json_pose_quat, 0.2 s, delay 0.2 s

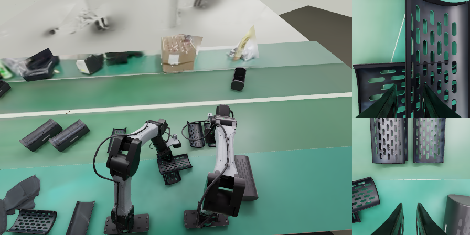R 306 -249 192, 32 0 -95, -1 -100 0, 18. L 297 -19 43, -27 -32 -91, -88 -31 37, 31. Camera -119 -62 896, 64 -2 -77, -6 -100 -3
{"right": {"position": [0.306, -0.249, 0.192], "rotation": [0.002, -0.986, 0.003, -0.164], "gripper": 0.018}, "left": {"position": [0.297, -0.019, 0.043], "rotation": [0.211, 0.810, -0.547, -0.023], "gripper": 0.031}}

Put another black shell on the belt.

{"right": {"position": [0.307, -0.250, 0.192], "rotation": [0.002, -0.986, 0.003, -0.165]}, "left": {"position": [0.298, -0.019, 0.044], "rotation": [0.212, 0.810, -0.546, -0.022], "gripper": 0.000}}
